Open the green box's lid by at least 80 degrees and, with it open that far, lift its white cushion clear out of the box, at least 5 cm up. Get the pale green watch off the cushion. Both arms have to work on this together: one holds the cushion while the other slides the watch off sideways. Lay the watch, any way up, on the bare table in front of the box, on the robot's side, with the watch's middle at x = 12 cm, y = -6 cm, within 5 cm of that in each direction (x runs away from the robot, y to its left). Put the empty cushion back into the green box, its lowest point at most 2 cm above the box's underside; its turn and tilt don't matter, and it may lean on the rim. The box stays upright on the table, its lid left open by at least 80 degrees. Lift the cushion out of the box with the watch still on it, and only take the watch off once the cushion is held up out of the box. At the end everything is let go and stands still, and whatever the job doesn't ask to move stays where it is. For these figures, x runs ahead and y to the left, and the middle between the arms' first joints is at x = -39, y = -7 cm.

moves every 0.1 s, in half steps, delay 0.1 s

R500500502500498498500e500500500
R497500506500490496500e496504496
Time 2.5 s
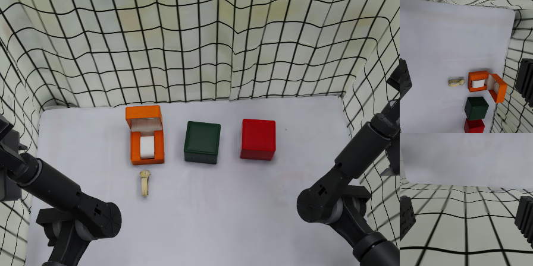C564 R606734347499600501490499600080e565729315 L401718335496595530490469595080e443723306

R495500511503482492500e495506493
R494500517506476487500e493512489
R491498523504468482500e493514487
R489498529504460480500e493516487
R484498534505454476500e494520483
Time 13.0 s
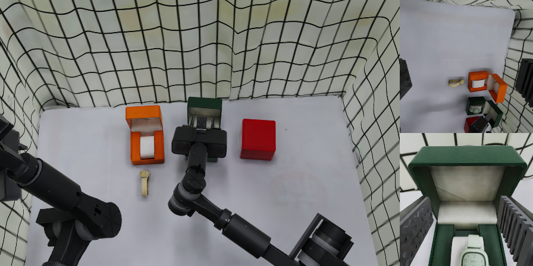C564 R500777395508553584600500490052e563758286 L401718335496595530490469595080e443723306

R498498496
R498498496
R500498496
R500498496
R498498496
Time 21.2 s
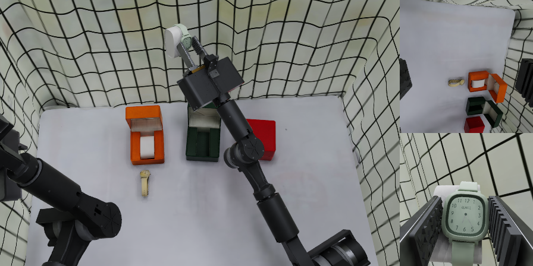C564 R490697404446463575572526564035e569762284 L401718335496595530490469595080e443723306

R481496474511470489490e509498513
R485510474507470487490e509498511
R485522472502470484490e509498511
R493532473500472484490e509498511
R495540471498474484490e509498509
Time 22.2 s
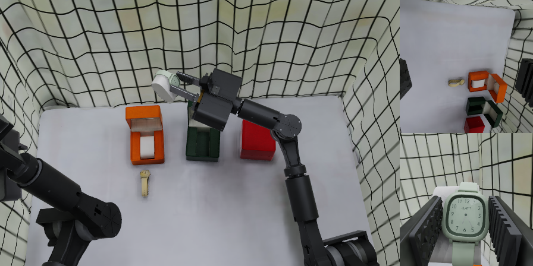C564 R483714387406487532531512594035e573761289 L401718335496595530490469595080e443723306

R519556476486482480490e507498509
R523552478486486484490e507498507
R522548480486488484490e508498505
R522544482487488487490e505498507
R522536484489490489490e505498507
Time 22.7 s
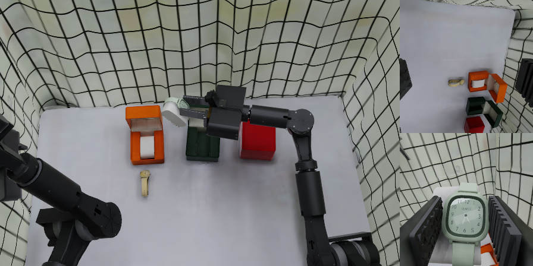C564 R488729379402507517519521596035e575761291 L401718335496595530490469595080e443723306

R517530488489494489490e504498504
R515524492491496491490e504498504
R513516493494496495490e504498502
R506508497e502500502
Re500500502
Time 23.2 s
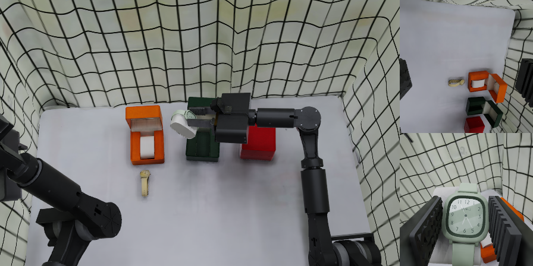C564 R492736376402516511515527595035e576761291 L401718335496595530490469595080e443724306

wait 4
L498502504500502504500e500504498
L491506511503508512500e501516492
L481512522506516523500e502532484
L476518534506522535500e503548474
L479520544507528545500e502562464
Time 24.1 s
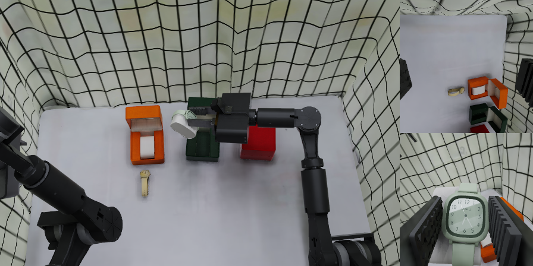C564 R492736376402516511515527595034e576761291 L398719339486593535503466594080e443728303

L486520553506538551500e503572454
L499520562506546557500e504578444
L519518568507550561500e503584434
L547520570507556563500e502586424
L575522569505560563500e503584416
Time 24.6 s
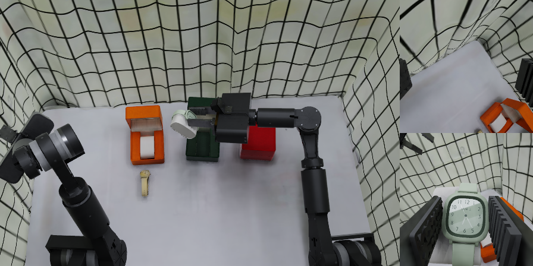C564 R492736376402516511515527595034e576761291 L398722357459573555558474577080e444747289

L606528564505564561500e504578408
L635534553508568557500e503574402
L659542536508566553500e501568398
L673546517509564547500e501558400
L683548498510564541500e503548402
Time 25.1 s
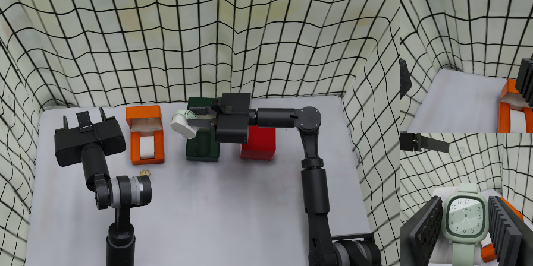C564 R492736376402516511515527595034e576761291 L428726372468545583594510531080e445765267

L682548478510558535500e502540406
L669546462509552527500e501532414
L650540456510544521500e500524424
L620532455508534515500e499518437
L589524461505526511500e499512454
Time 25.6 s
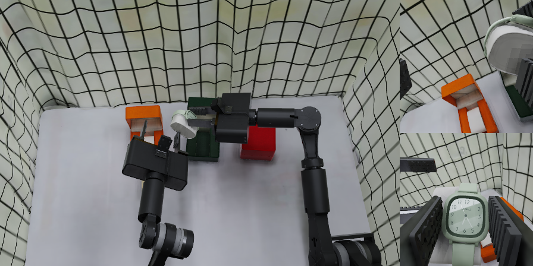C564 R492736376402516511515527595034e576761291 L478736365506529596589541482080e445775244

L551514475504516504500e501506474
L517506490e499502488
hold
hold
hold
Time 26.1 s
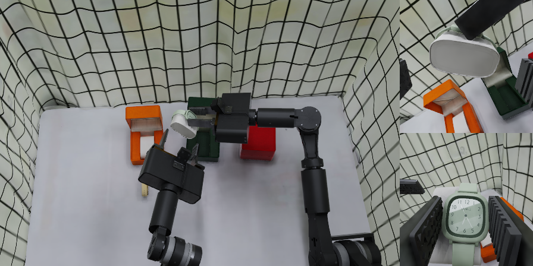C564 R492736376402516511515527595034e576761291 L487739361515527595586545474080e445777238

hold
L504508521e503496512
L508520555e504492533
L507520561e504490539
L502508532e502494522
L501500508
hold
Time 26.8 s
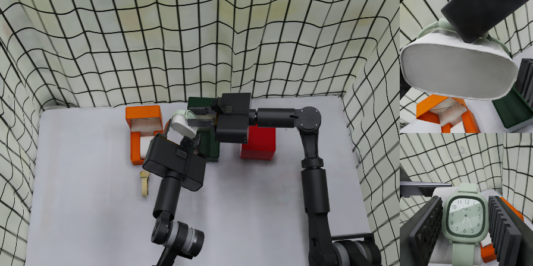C564 R492736376402516511515527595034e576761291 L488742370515527595585545473080e445776243

hold
hold
L500500500500500500460
L500500500500500500460
L500498500500500500460
L500500500500500500460
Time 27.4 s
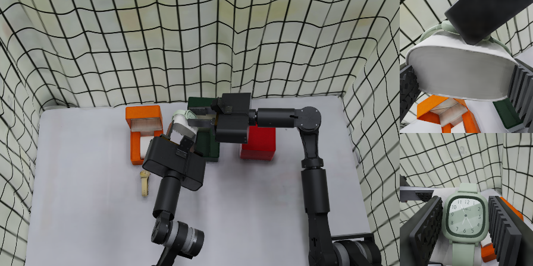C564 R492737376402516511515527595034e576761291 L488742370515527595585545474060e445776243

L500500500500500500460
L500500500500500500460
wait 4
R503504508
R504506519
R503506525
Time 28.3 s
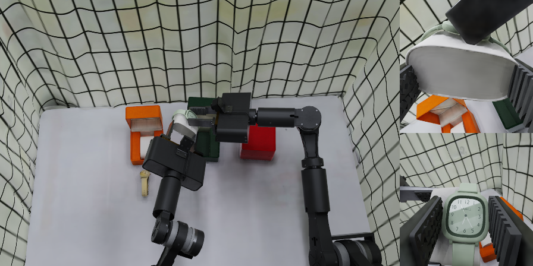C564 R492737377402516511515527595034e577760292 L488742370515527595585545474060e445776243

R505504525e527494527
R504506523e531496528
R507510525
R505506525
R504506523
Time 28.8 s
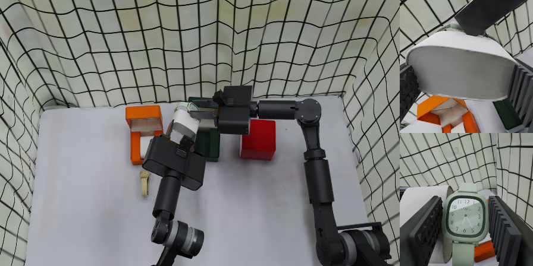C564 R493739384402516511515527595034e581759298 L488742370515527595585545474060e445776243

R504500523
R504494523e517488526
R504484517e517488524
R505480511
R501474508
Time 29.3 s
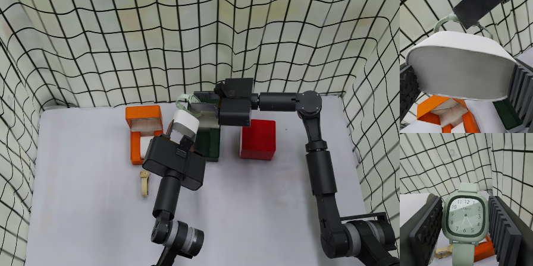C564 R494737389402516511515527595034e583756302 L488742370515527595585545474060e445776243

R501474508
R501474508
R501472506
R499472506e512488519
R501474508e514488520
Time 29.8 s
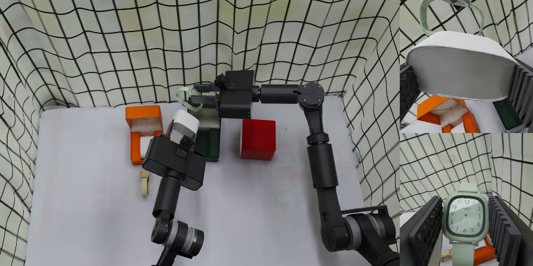C564 R494730390402516511515528595034e583753306 L488742370515527595585545474060e445776243

R504488504
R500496502
hold
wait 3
L504506502497500506490e504498502
L515526514496504518490e505496513
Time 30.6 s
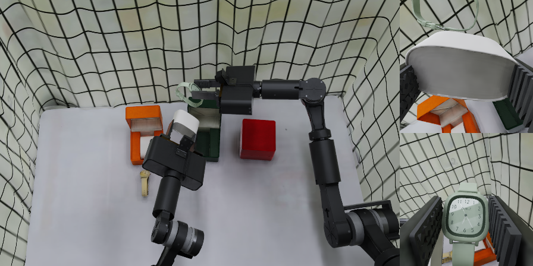C564 R494728391402516511515527595034e585752308 L488742370515527595585545474060e446775244

L529548525495510532490e506492521
L534570534491514545490e507490531
L538582538488518553490e508486539
L536588540487522559490e509482543
L530590539487522563490e511480543
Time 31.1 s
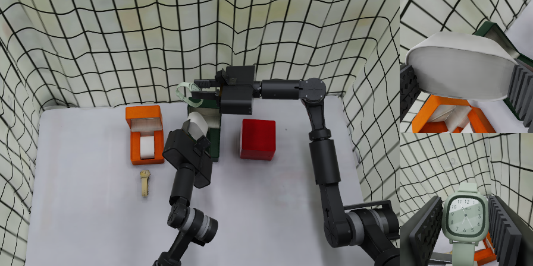C564 R494728391402516511515527595034e585752308 L496760378513541590556572459060e447773250

L522588535487522561490e511480543
L515578530488522555490e510480539
L505566525489518547490e508482533
L502548518492514535490e507486525
L501526510496508520490e504492515
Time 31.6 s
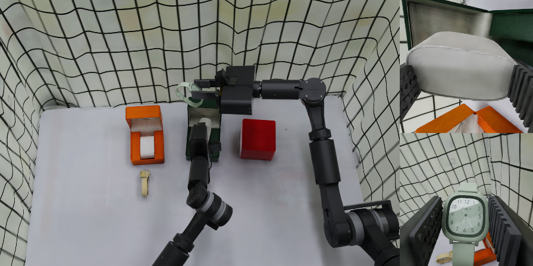C564 R494728391402516511515527595034e585752308 L500781386505556583505583444060e450768260

L502508504497504508490e501496506
hold
hold
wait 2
L500510502
L497516506
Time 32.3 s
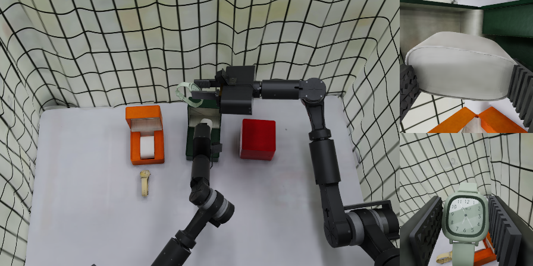C564 R494728391402516511515527595034e585752308 L501784387504557582498582443060e450767261

L498512504
L500512504e511500491
L499514506e513500489
L500516502
L500510500
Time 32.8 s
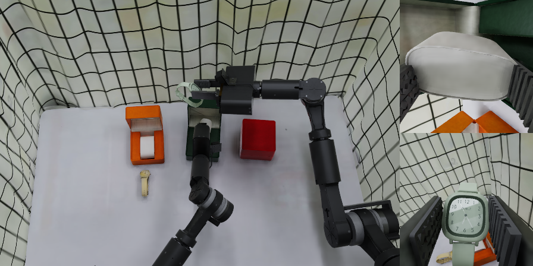C564 R494728391402516511515527595034e585752308 L500787388504557582498582443060e451767261

L500508500
L500510502
L500510502
L500510502
L500506502
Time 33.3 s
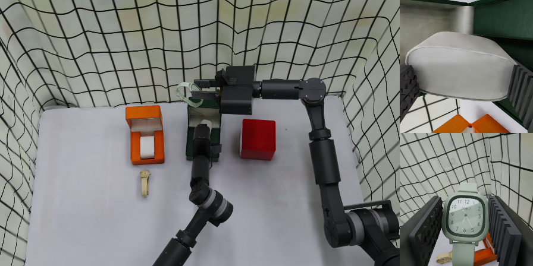C564 R494728391402516511515527595034e585752308 L500789389504557582498582443060e451767261

L498506500e509500491
L500506500e509500491
L502508498
L500506500
L500506500
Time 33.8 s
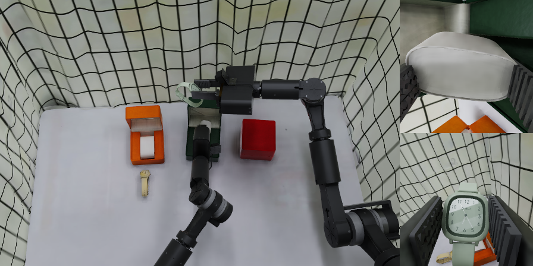C564 R494728391402516511515527595034e585752308 L500791389504557582497582443060e452767260

L500506500
L500504500
L500504500
L500506500
L500506500
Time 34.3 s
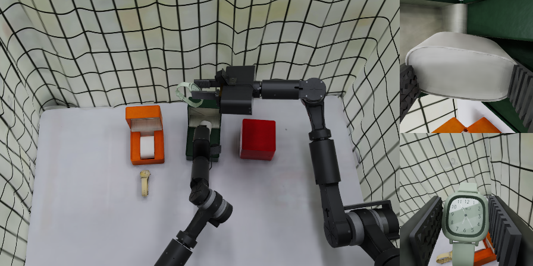C564 R494728391402516511515527595034e585752308 L500792389504557582498582443060e452767260

L500504500
L500504502
L498506502
L498506500
L500504500
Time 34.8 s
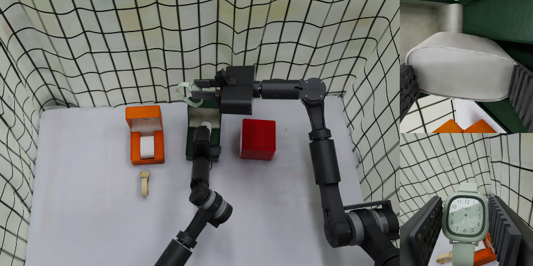C564 R494728391402516511515527595034e585752308 L500793389504557582498582443060e452767260

hold
hold
hold
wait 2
L500502500500500500514
L500500500500500500514
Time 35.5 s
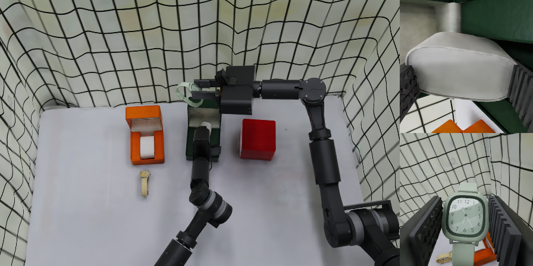C564 R494728391402516511515527595034e585752308 L500794389504557582498582443063e452767260

L500500500500500500508
hold
hold
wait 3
L499494492
L500486486
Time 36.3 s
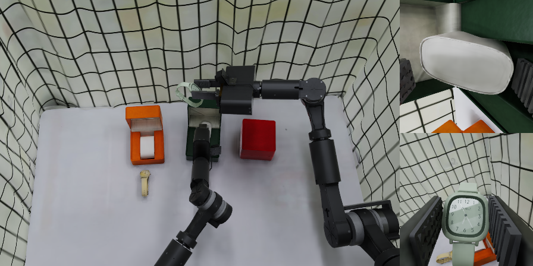C564 R494728391402516511515527595034e585752308 L500794389504557582498582443075e452767259

L500484484
L500484482
L500484482
L500484482
L498484484
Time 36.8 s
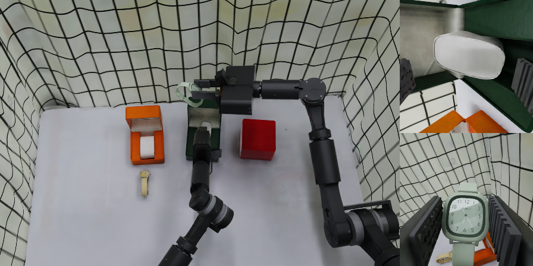C564 R494728391402516511515527595034e585752308 L500790385504557582497582443075e452769257

L500484484
L501492490
hold
hold
hold
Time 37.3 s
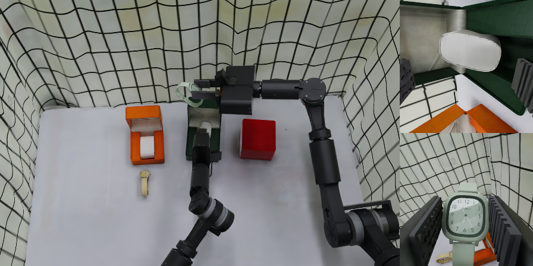C564 R494728391402516511515527595034e585752308 L500787382504557582497582443075e452769254

L494492497502498498500e499502494
L477470489503494492500e494508485
L454448479506490485500e489514473
L433430470508486481500e484520462
L416424461508484481500e483520456
L406422455510482483500e481520454
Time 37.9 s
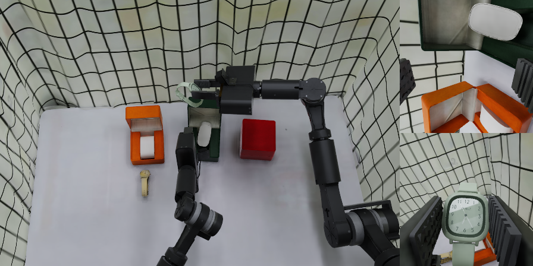C564 R494728391402516511515527595034e585752308 L489774377503553585512584448075e450772248

L407432454510484485500e483518456
L424446459507488487500e486514462
L451468472505492492500e490508477
L481488490e495504491
L496500498
